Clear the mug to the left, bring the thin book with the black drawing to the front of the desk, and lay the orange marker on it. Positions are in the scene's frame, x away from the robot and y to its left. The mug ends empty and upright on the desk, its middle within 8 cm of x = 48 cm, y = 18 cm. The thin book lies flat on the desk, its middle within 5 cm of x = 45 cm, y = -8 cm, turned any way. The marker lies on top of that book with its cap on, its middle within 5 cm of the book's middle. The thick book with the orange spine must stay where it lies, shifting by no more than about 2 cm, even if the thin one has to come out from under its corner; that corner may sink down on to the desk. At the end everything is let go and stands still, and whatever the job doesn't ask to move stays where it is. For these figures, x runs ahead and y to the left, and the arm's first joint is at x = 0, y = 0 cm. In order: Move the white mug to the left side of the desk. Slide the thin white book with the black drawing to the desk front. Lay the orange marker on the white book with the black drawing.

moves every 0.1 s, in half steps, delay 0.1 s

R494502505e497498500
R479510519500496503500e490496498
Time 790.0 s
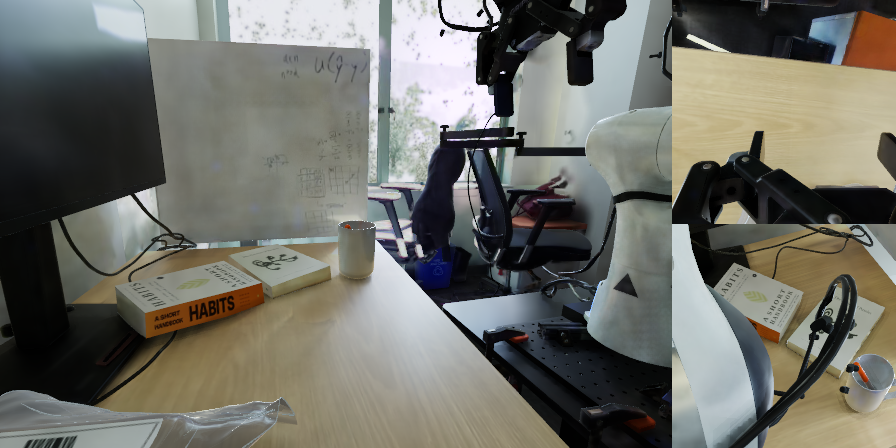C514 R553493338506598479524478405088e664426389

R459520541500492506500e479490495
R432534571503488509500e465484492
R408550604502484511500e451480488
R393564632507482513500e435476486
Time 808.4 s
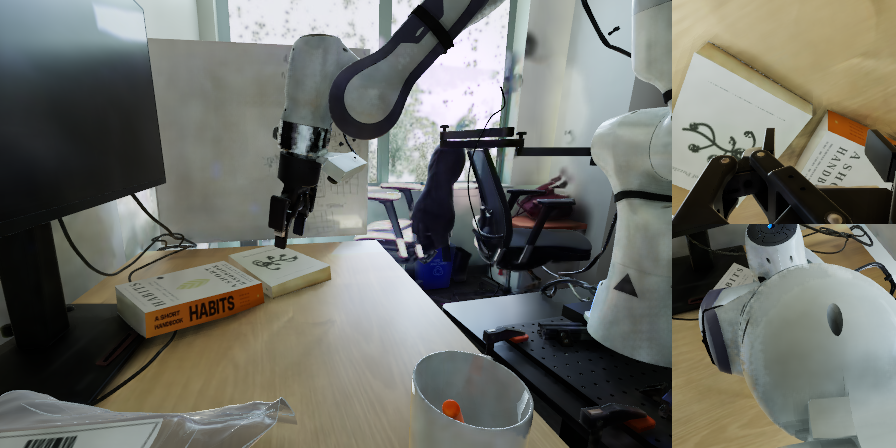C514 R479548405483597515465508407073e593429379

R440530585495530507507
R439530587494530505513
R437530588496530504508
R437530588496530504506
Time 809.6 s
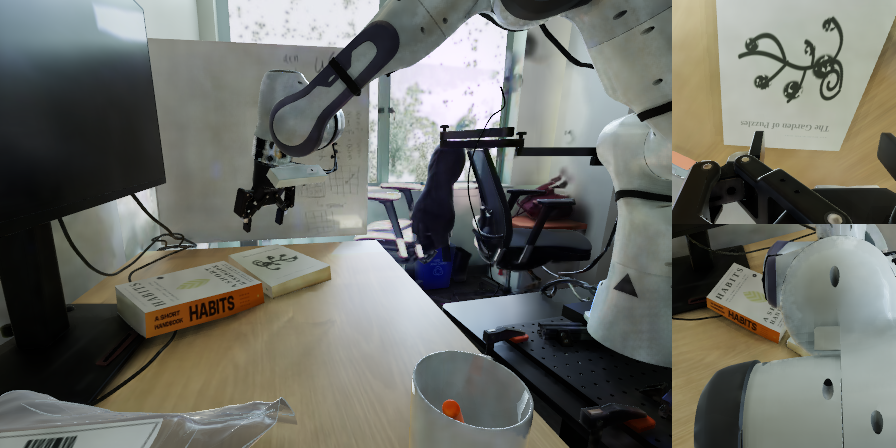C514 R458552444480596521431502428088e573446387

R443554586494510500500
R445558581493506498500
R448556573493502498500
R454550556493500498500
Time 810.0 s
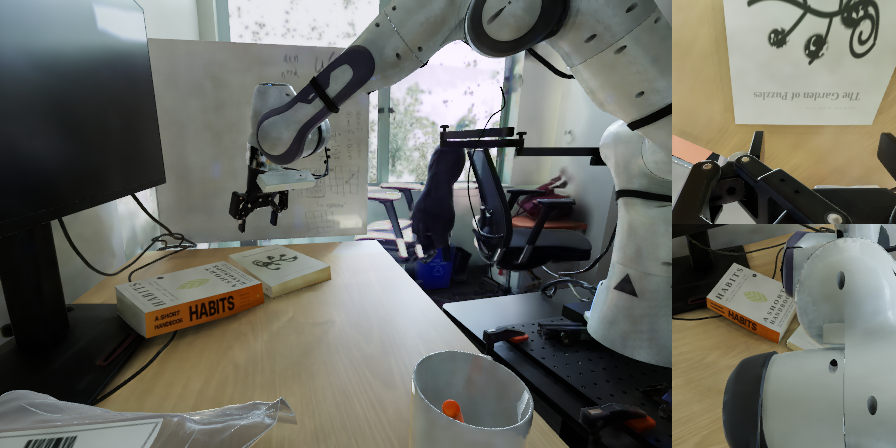C514 R452556456481595523427502432088e566455392

R459546547493498498500
R463540537492498500500
R468536530490498498500
R473534527490498498500
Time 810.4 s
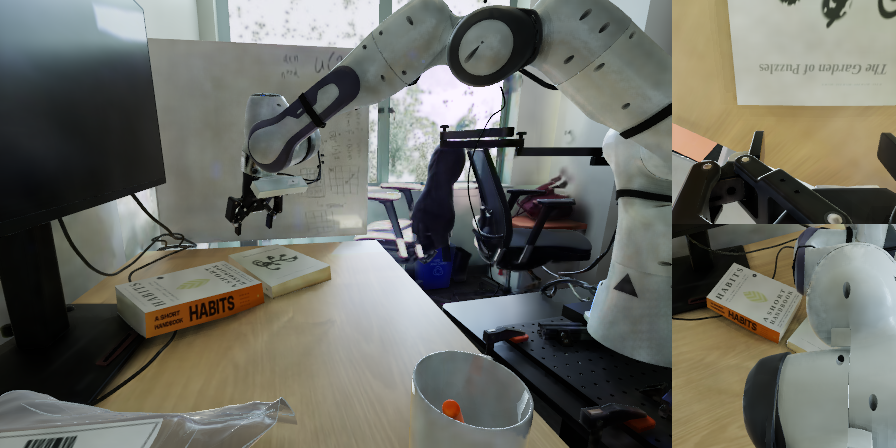C514 R448560464482595524427503432088e562464396

R478532523492498500500
R481530518490498501500
R484530515490498501500
R485530514489498500500
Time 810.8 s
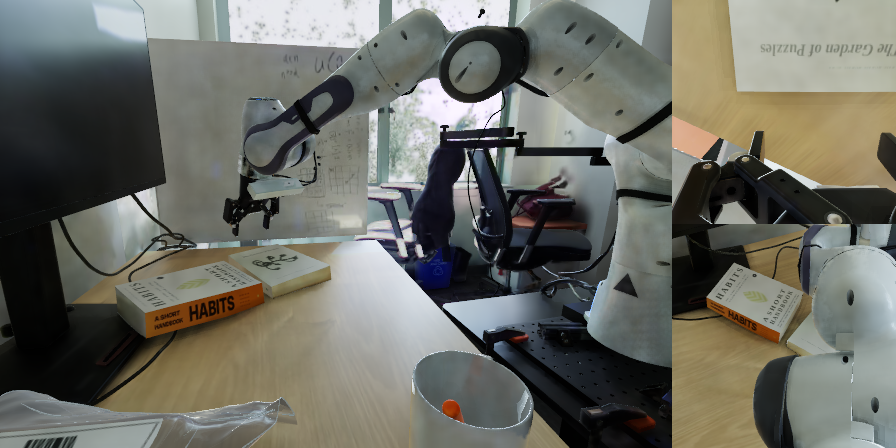C514 R445561467482595524427503432088e560469399

R487528515489498500500
R488528514489498500500
R491526508492498500500
R493526504492498500500
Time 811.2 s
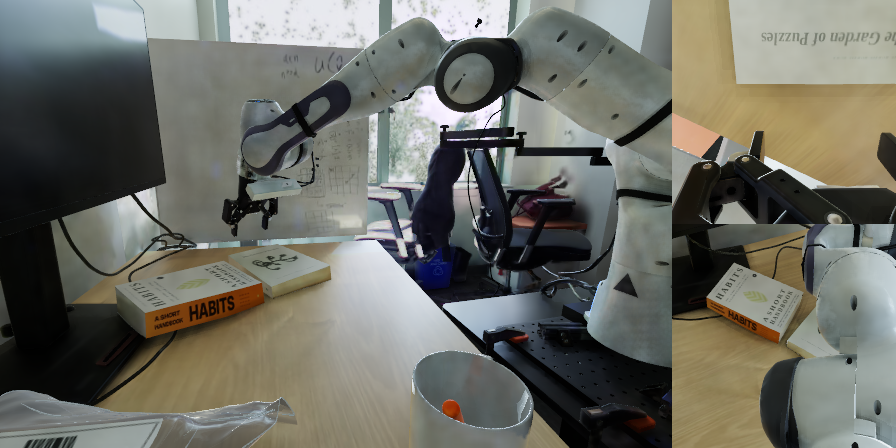C514 R444562469482595524427503432088e559472400

R496524498492498500500
R499522499492498500500
R499522499489498500500
R499522499489498500500
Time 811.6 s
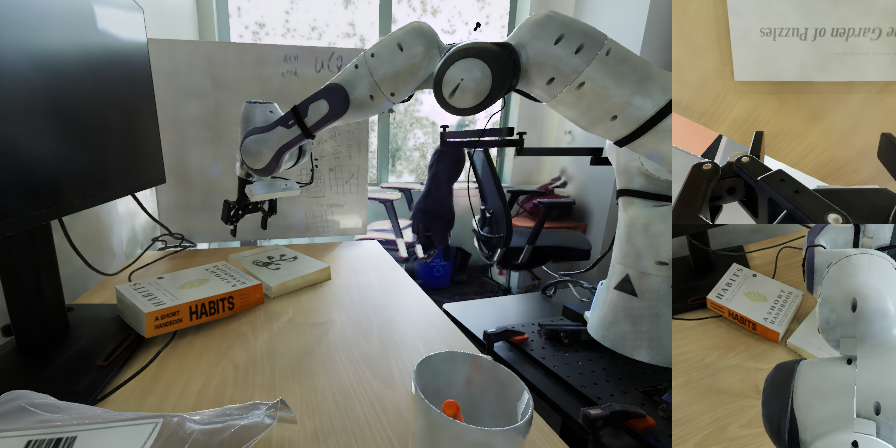C514 R443562470482595524427503432088e559473401

R499518501492498500500
R498514504
R499508501
hold
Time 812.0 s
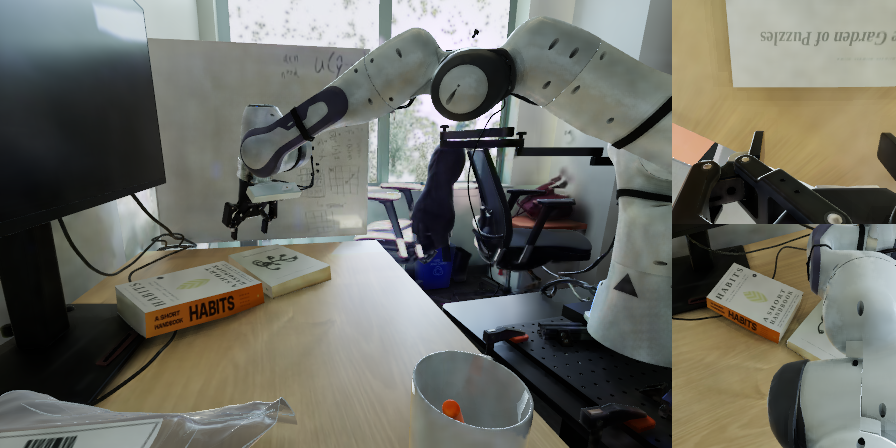C514 R443565470482596520427501431088e559475403

R499498496
R500496497
R501496499
hold
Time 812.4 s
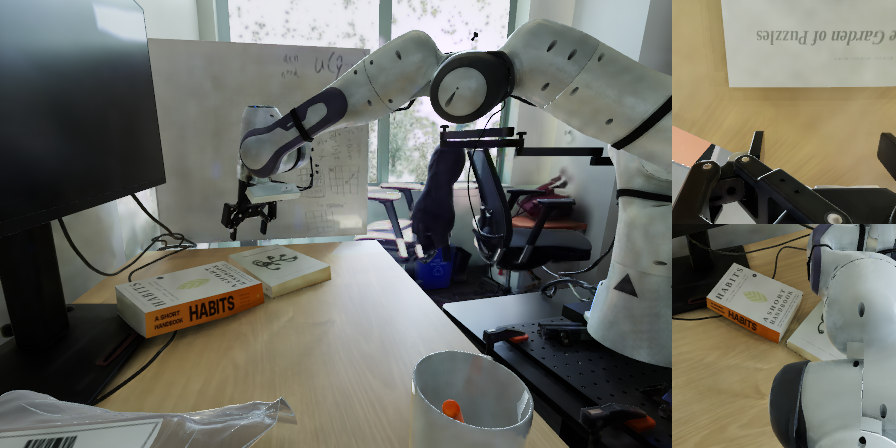C514 R443565470482596520428500431088e559476403

R504498499
R504500499
R504500499
R504500499
R504500499
R504500499
R504500499
R504500499
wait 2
R501496499
R501496499
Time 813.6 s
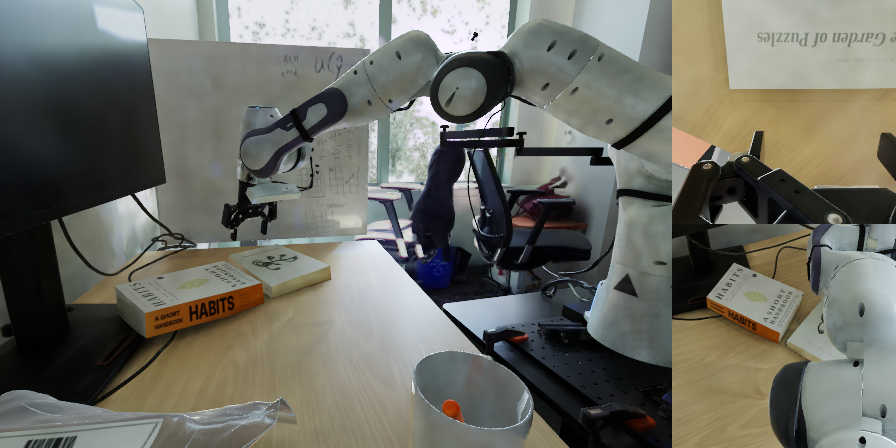C514 R443566470482596519427500431088e559476403

R500496500
R501496501
hold
hold
hold
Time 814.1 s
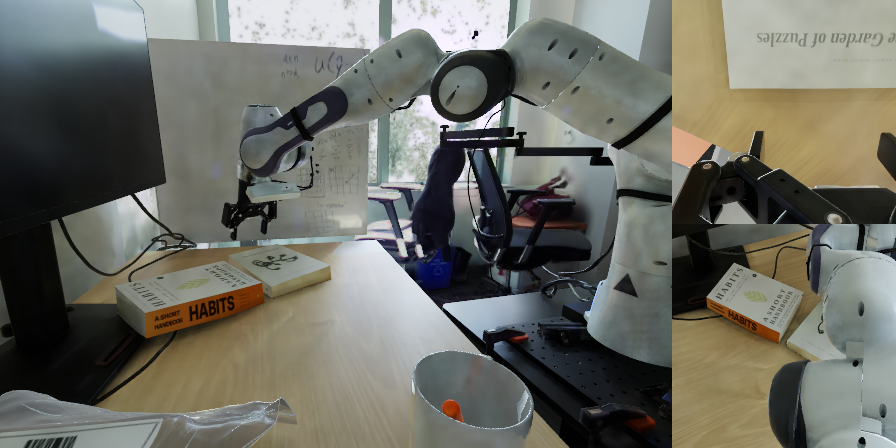C514 R443565470482596520427500431088e559475403

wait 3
R496508501
R491516503
R487538504
R481558504
R487570498
R488572492499502501500
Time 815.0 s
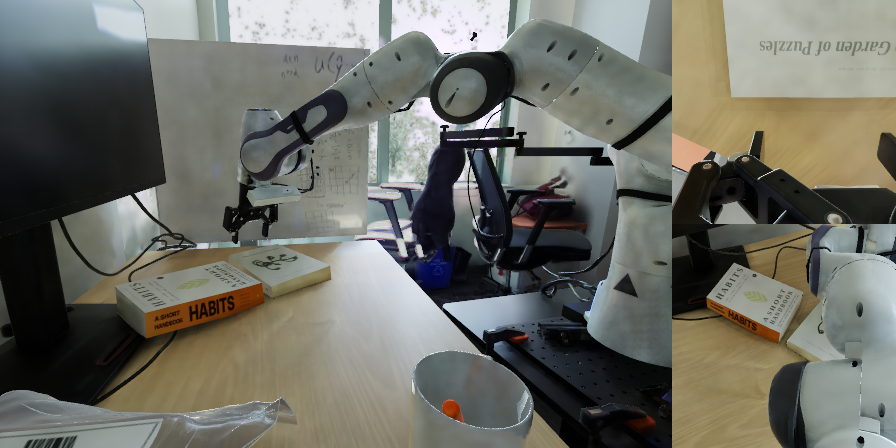C514 R444568469483597519428501431088e558477403

R501556477493502498500
R513540464488502492500
R526522449481502488500
R539512436477502484500
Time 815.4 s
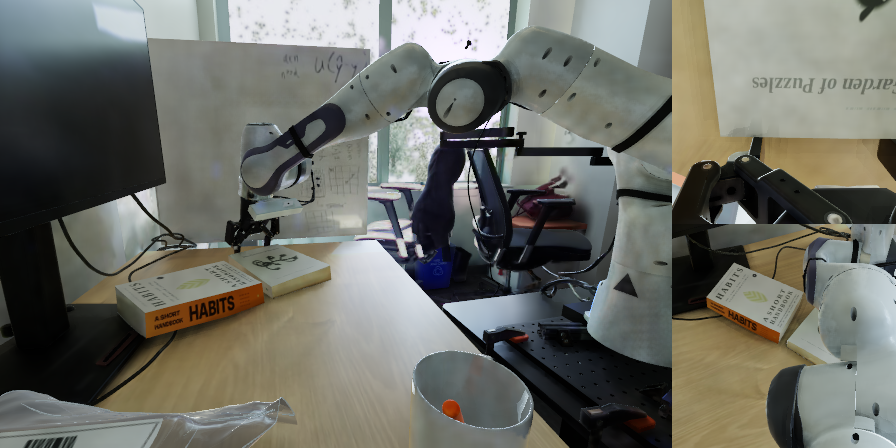C514 R446576467486598518428502431088e558479402

R551508423474502481500
R560506415471502481500
R564504410475502482500
R569502409478504485500
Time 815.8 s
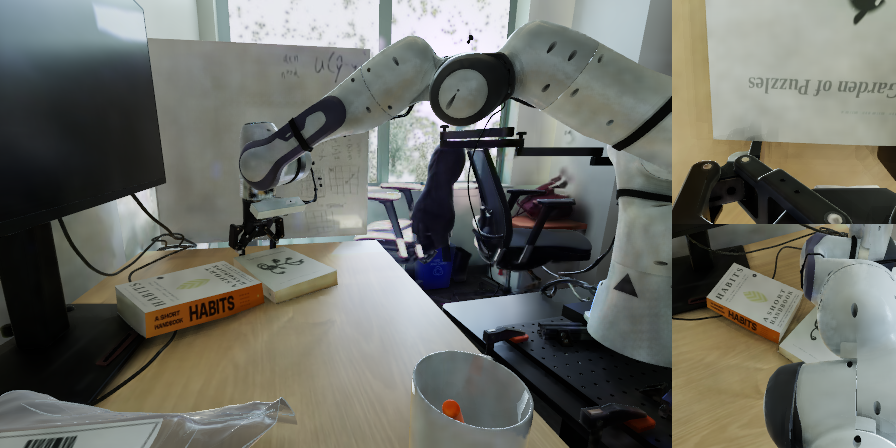C514 R452578459495599509427502432088e558476401

R570500411482504489500
R574498409485504492500
R574496409490506495500
R573496411493506498500
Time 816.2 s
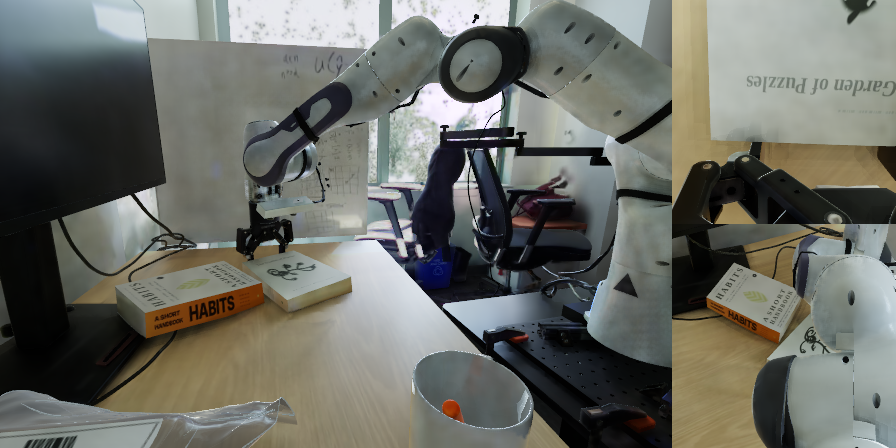C514 R460578449500600503426502432088e560468398

R573498411494508500500
R573496414496508501500
R572494416496510501500
R572494416497510500500
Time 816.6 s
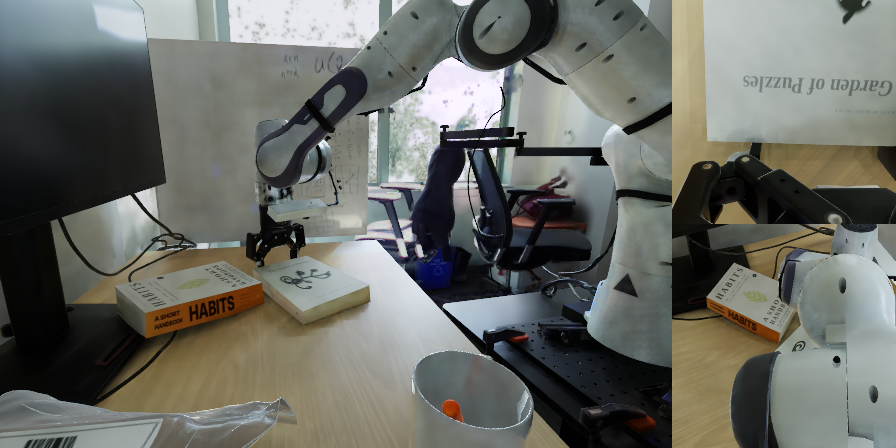C514 R469578439501600501425502434088e565457392

R571494418499510501500
R568494418499508501500
R567494419499508501500
R564492419499508501500
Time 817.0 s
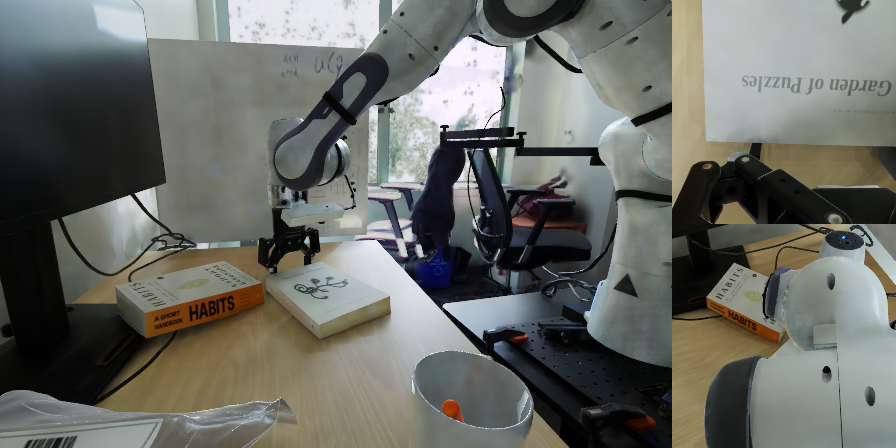C514 R479578428502600500423501436088e570449387

R562492420499508501500
R560492420500508503500
R558492422500508503500
R557492423500508503500
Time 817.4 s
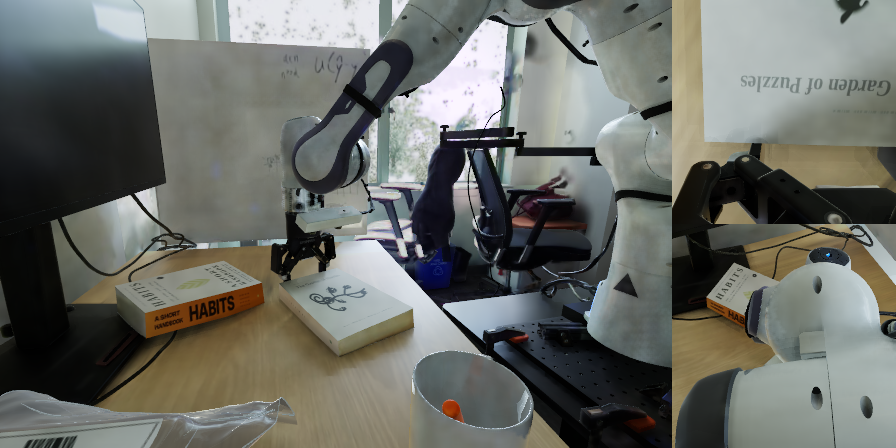C514 R487578418502600500421501438088e575442383

R555492424500508503500
R549490430500506503500
R538490443
R530490453501504501500
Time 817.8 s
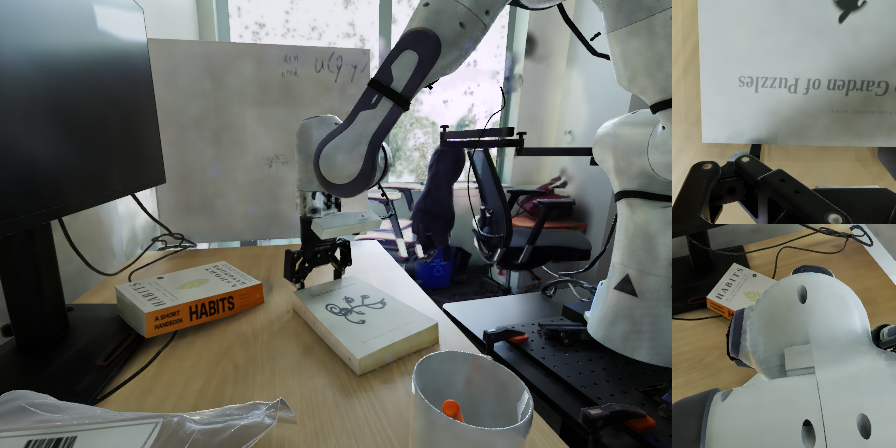C514 R495578407501600499420501441088e580438380

R521490461
R517492468
R512492472501504501500
R508494476
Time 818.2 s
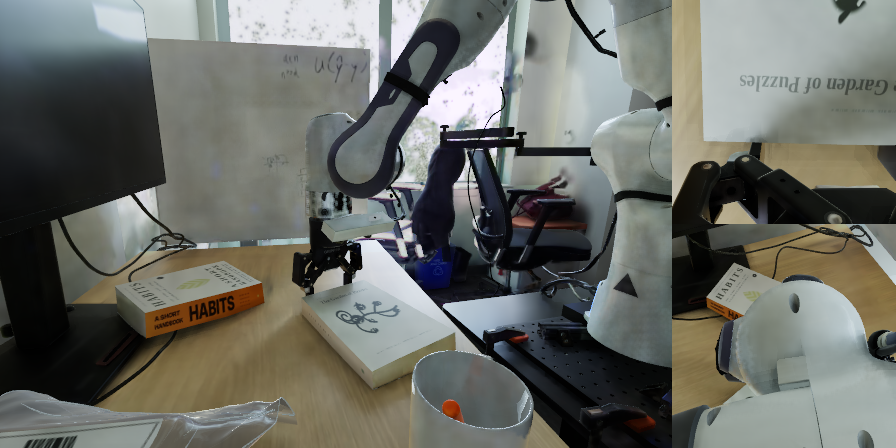C514 R500578402501600499419500442088e584435378

R504492480
R504494480
R502494479
R504494477
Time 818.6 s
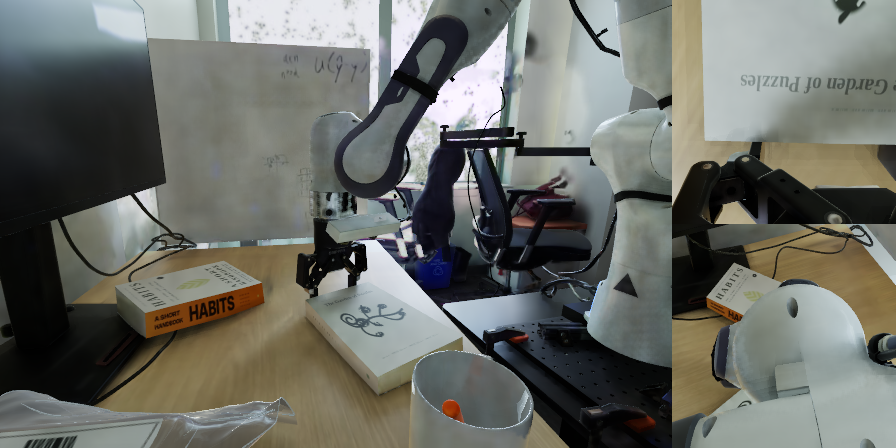C514 R502578400501600498418500443088e585434377

R499494482
R496494487
R493494493
R492494494
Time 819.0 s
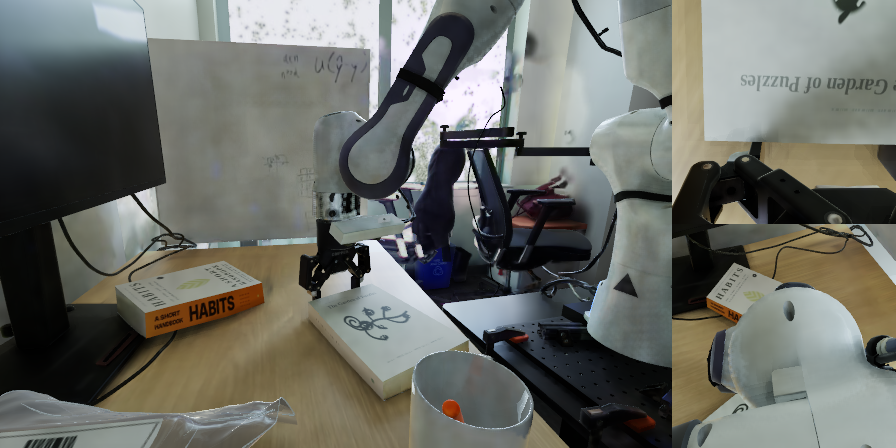C514 R503578398501600498418500443088e586433377

R490494495
R490494495
R492496497
R493496498
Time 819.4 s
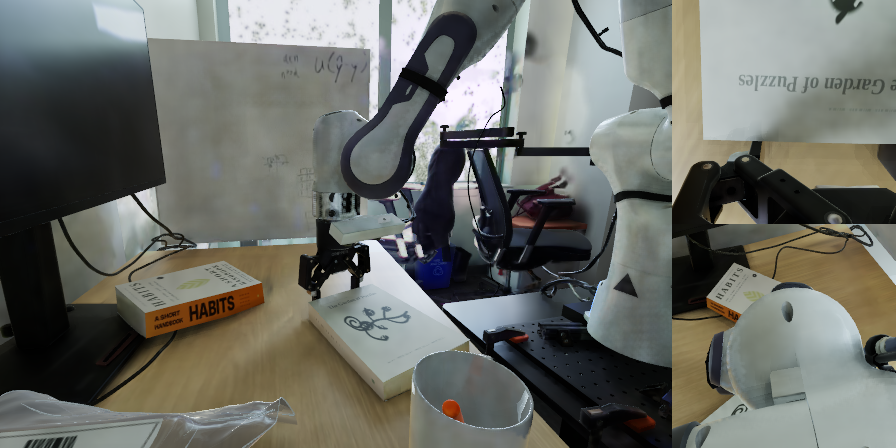C514 R503578397501600499418501443088e586433377

R494498500
R496500501
hold
hold
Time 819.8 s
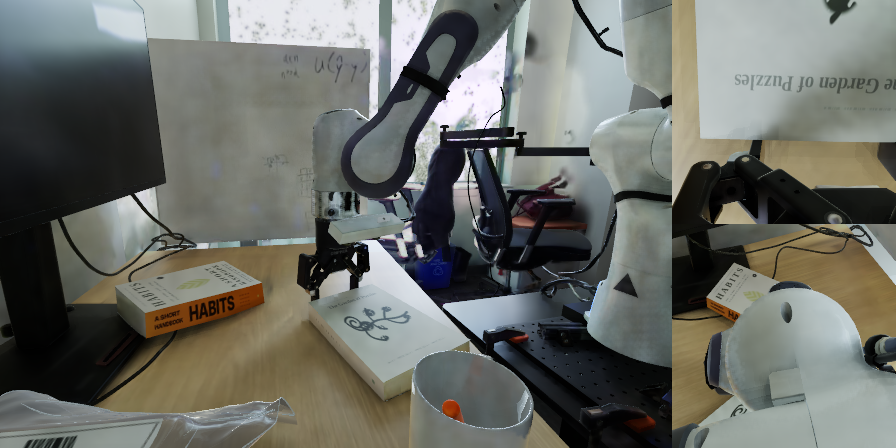C514 R502577397501600500418500443088e586433377

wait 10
R497488506
R494474511
R496438504501496501500
R502406496500494500500
R518384461500482503500
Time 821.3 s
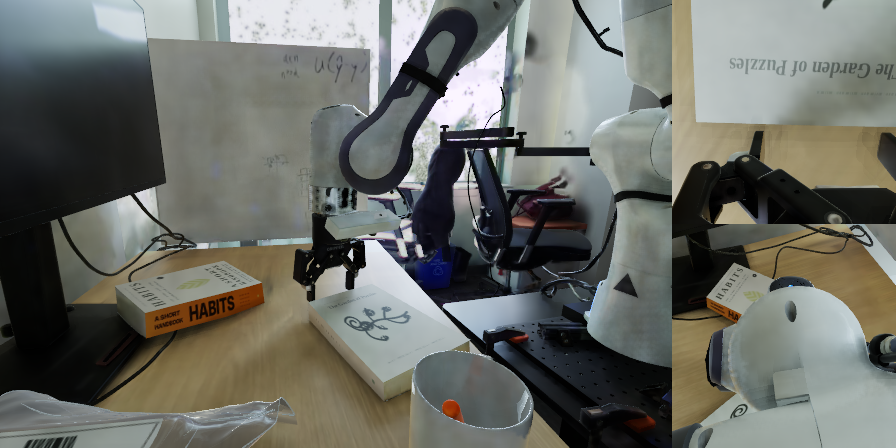C514 R500574398499600501419500442088e588432377

R532374429498472507500
R549380397498462510500
R564392378498454510500
R573404370498450510500
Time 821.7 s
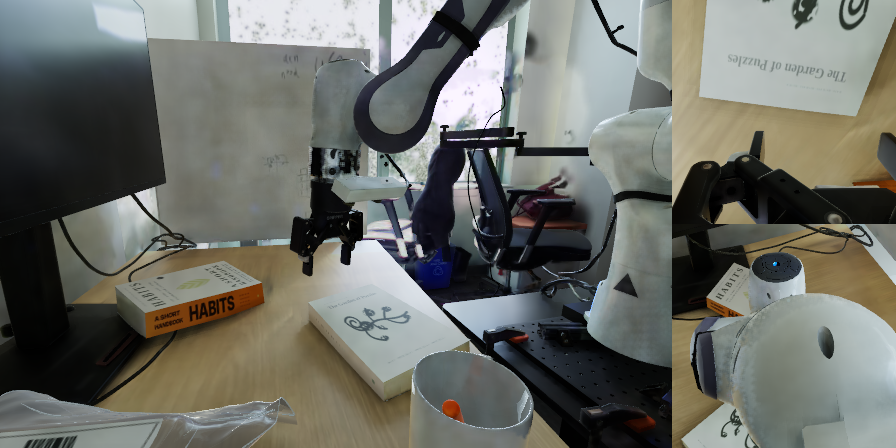C514 R499557390494600502428496431088e600426378

R574408371497446511500
R572424384498446513491
R568440396498446513491
R556464431500458508494
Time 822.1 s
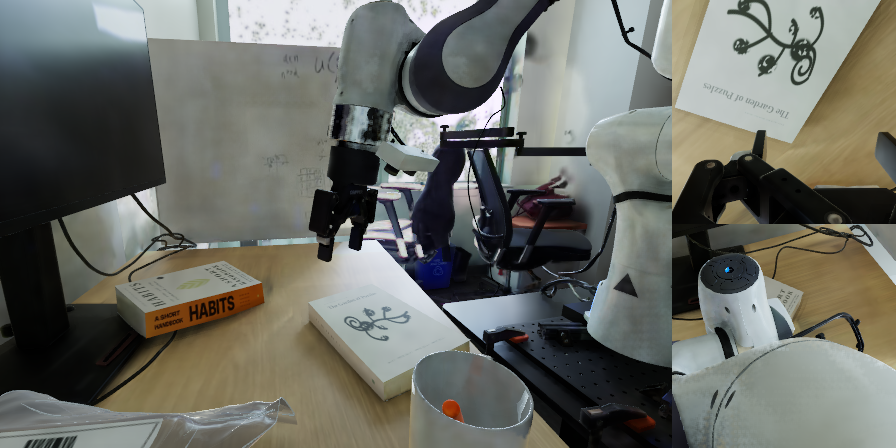C514 R505544372486599499447492415082e615421379

R549482438498458510494
R540494441500454511494
R538502432499448514489
R540504425499444514494
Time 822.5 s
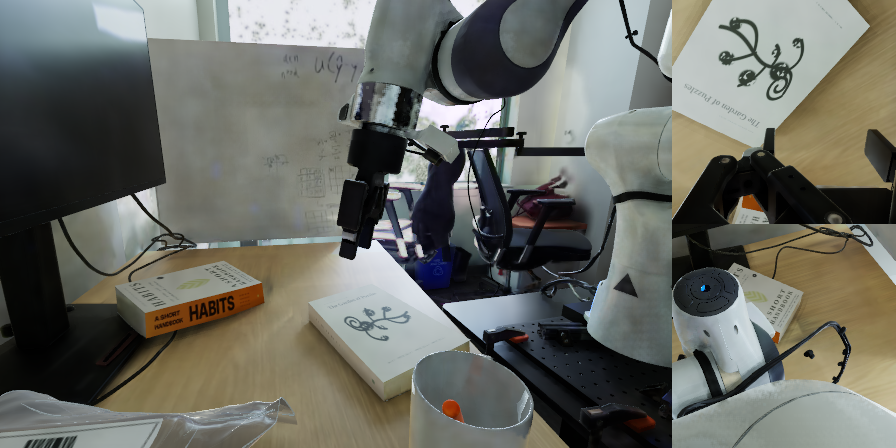C514 R509540362481598497466490406073e623419381

R541504421498444515487
R541502421498444515494
R541500421498444515488
R541500421497444517493
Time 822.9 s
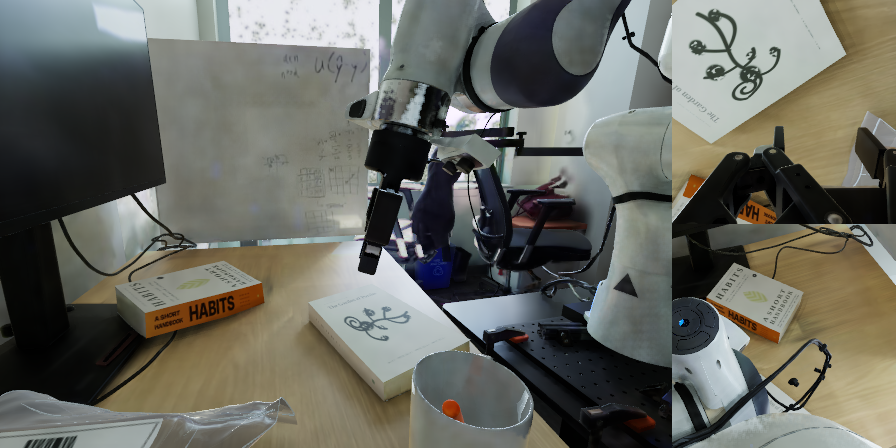C514 R512541352475597492493491401059e626419381

R541500421495444515489
R541500421495444515493
R541500424497444514489
R540500425498444515494
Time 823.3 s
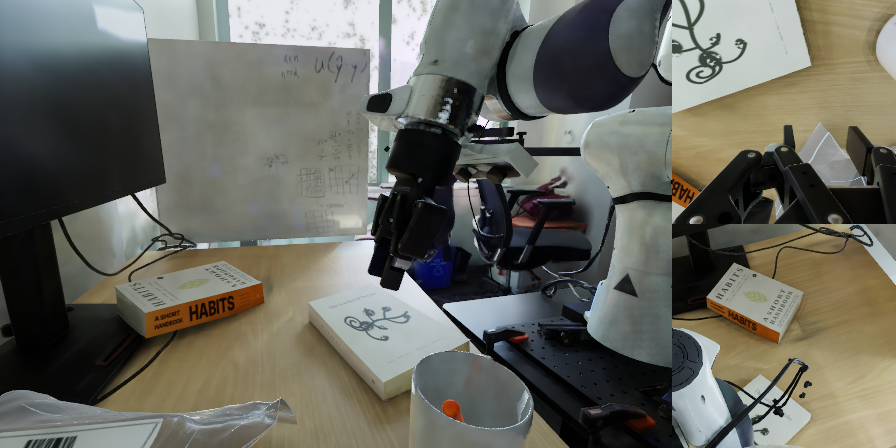C514 R516540340470594485521492403045e628419382

R538502426498444515490
R537502428498444515494
R537502428497444514486
R537502428497444514492
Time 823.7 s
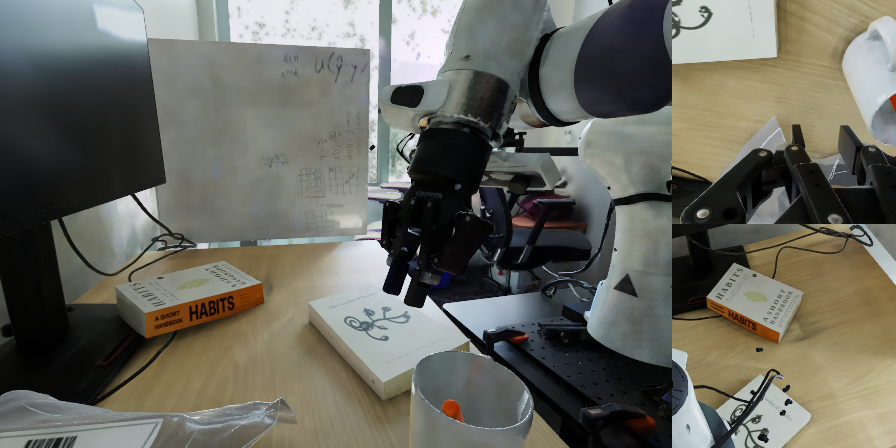C514 R520540328468592478548495412034e628419383

R537502428497450514493
R535502432495456513500
R532504449497468508500
R527504459497478506500
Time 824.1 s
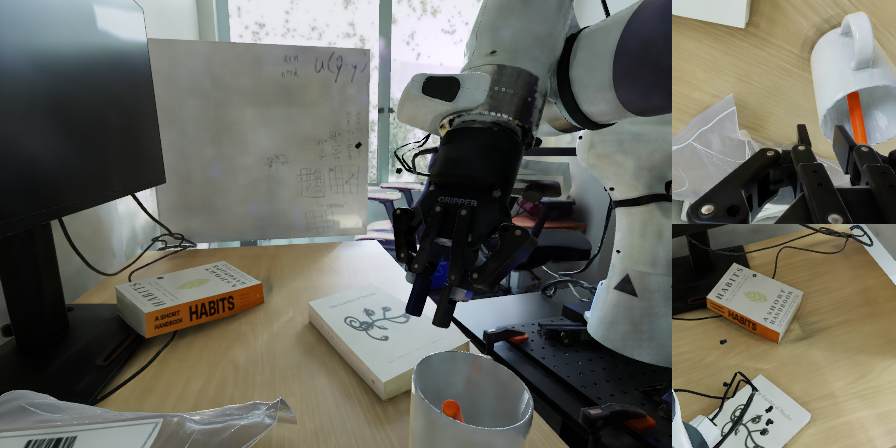C514 R523540318468590470567499426026e626419384

R523504465498486504500
R520504468499490501500
R519506471499492501500
R517506474499494501500
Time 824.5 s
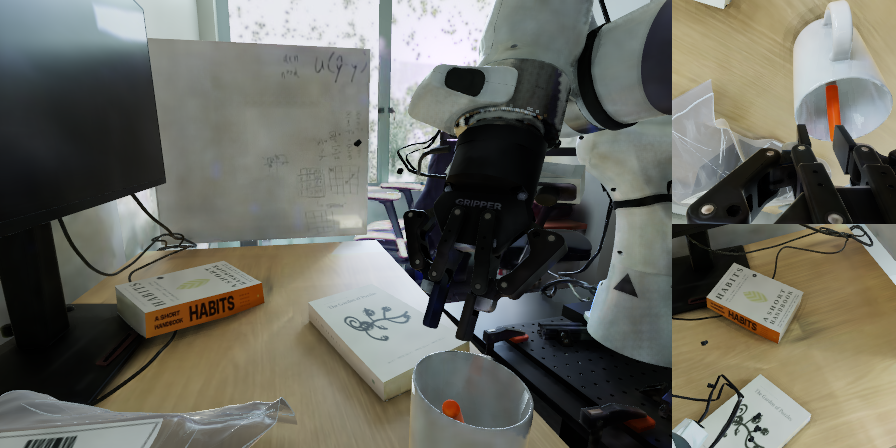C514 R526539312468589467572500431026e625419384

R515508478
R514508479
R514510479
R512510478
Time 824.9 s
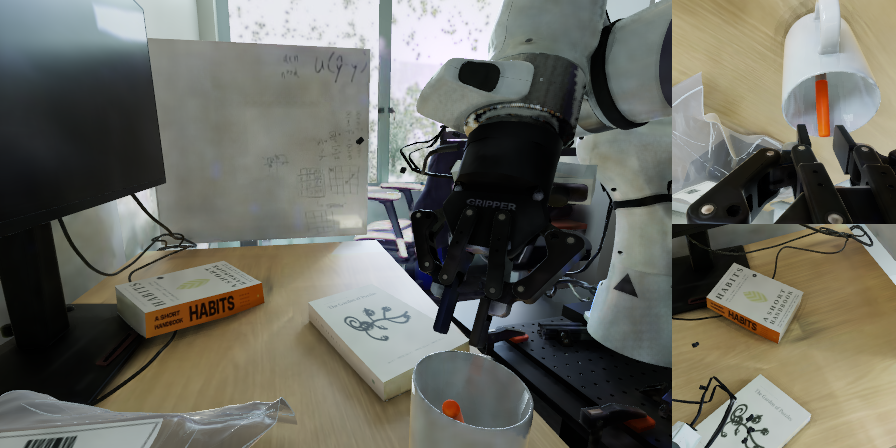C514 R527539309468589466574501433026e625419384

R511510479
R508510485
R506510489
R505508493
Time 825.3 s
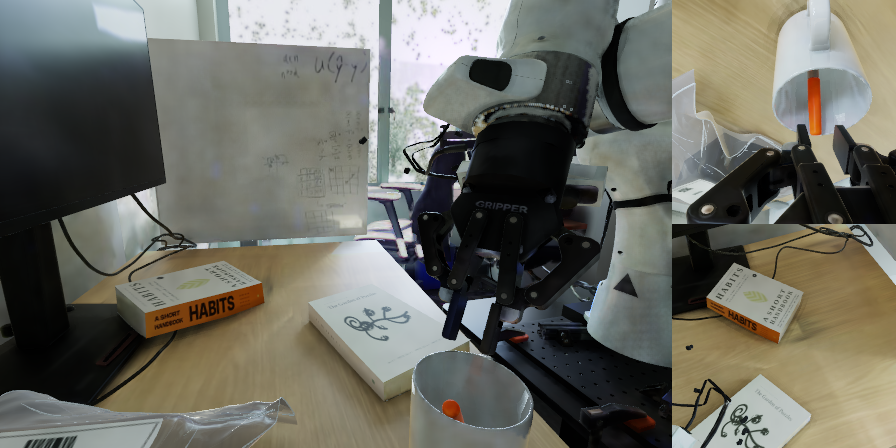C514 R528539308468589466574502433026e625419383

R505508493
R505508493
R505508493
R503506494
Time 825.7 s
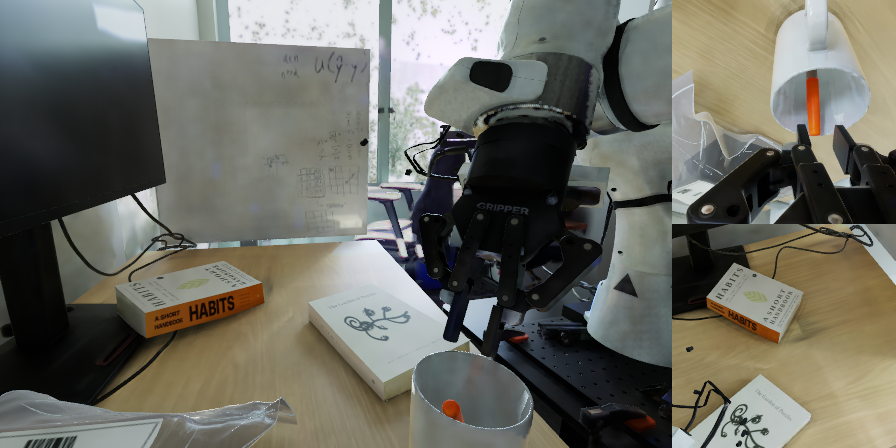C514 R528539307468588466574501433026e625419383

R501504499
hold
hold
R498498504
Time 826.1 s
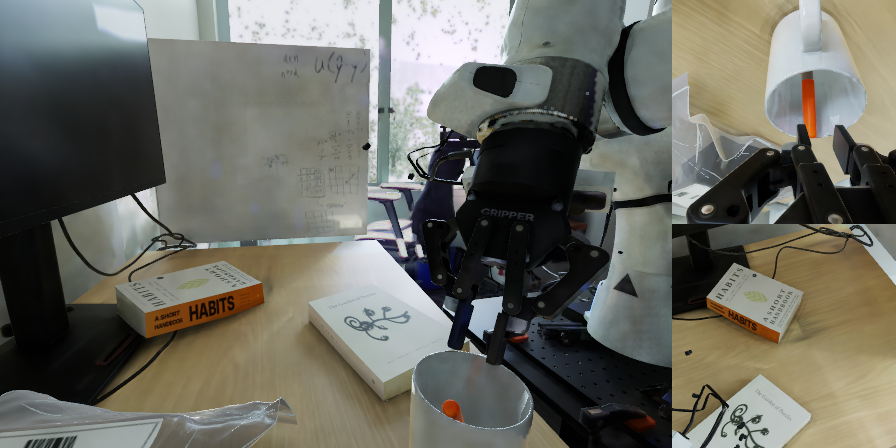C514 R529540306468589466574500432026e624419382

hold
hold
hold
hold
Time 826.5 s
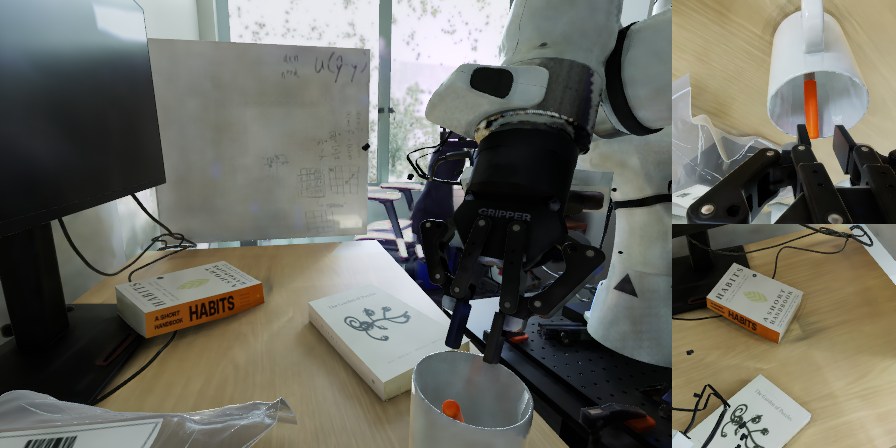C514 R528540307468589466573500432026e624419382

hold
R500506500500496500500
R500516500
R497536497500492500500
R493554493500492500500
R488566487503492500500
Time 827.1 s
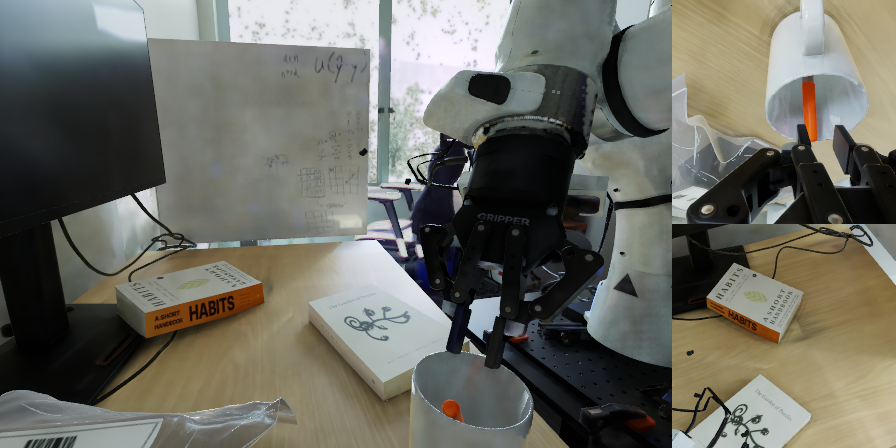C514 R529542306470588464575499434026e622419381

R481566482504494502500
R475548482506496503500
R468536480505498506500
R467530482505498506500
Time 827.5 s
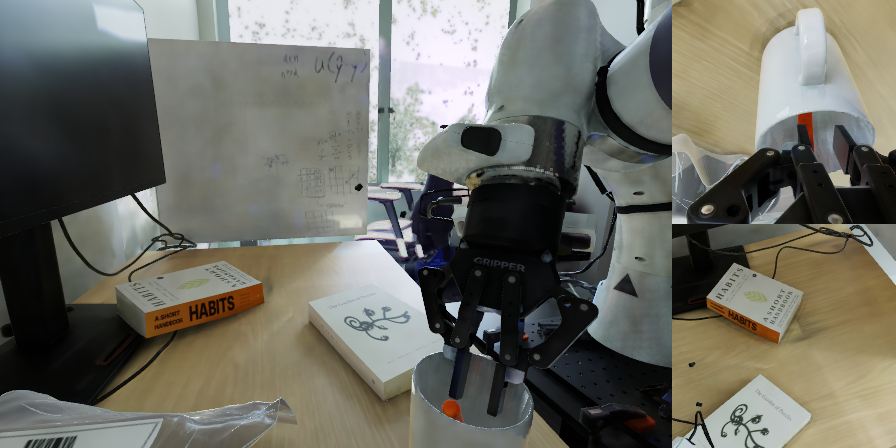C514 R529551305472588462576497435026e616421373

R471524483505498506500
R476520486506498503500
R482514489504498502474
R489510491501498499474
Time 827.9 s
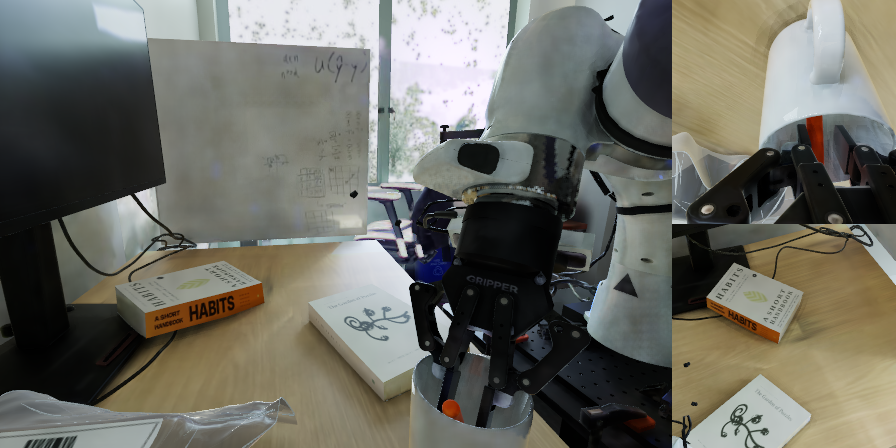C514 R526554304469588464576500435024e616422362

R493506493500498497478
R496504493499498499488
R496502493499498499488
R496502493499498499488
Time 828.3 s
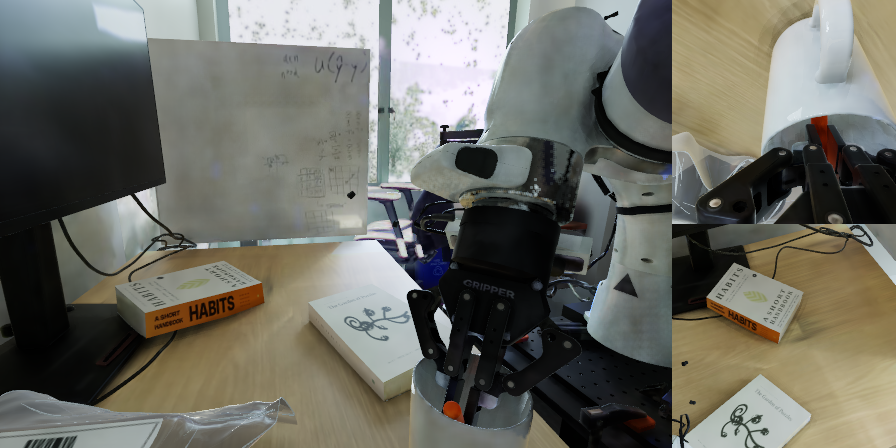C514 R525555303469588465576501435012e617422360

R496502493
R497502494
R496502496
R497502497
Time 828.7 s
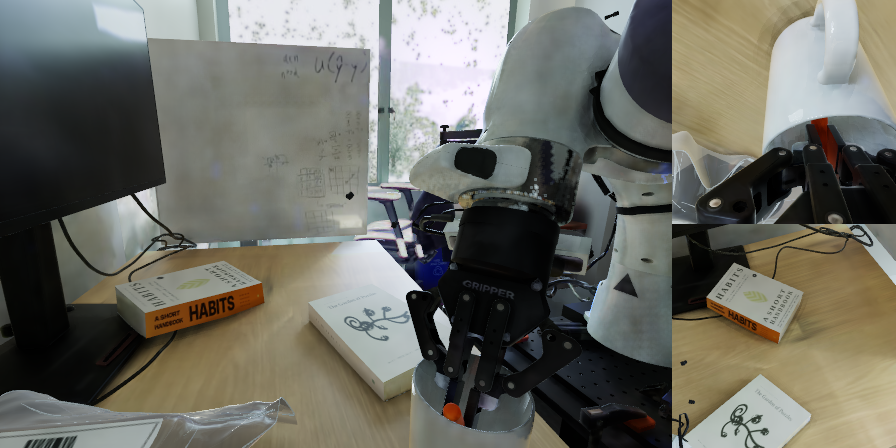C514 R525555303469588465577501436012e617422359

R496490496
R495478494
R492464494
R496448490
R505436487494502497490
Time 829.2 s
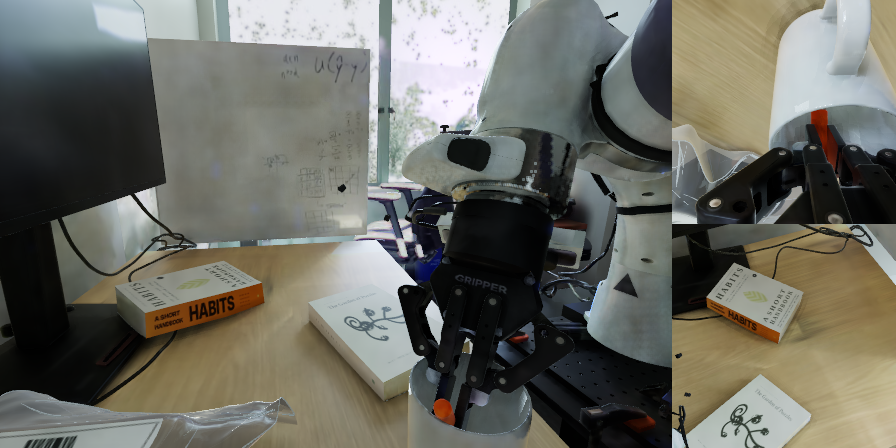C514 R523553302470589467578503437012e616422361

R510434490493504498490
R506404489490504498490
R501376483489504500490
R498362480490504501490
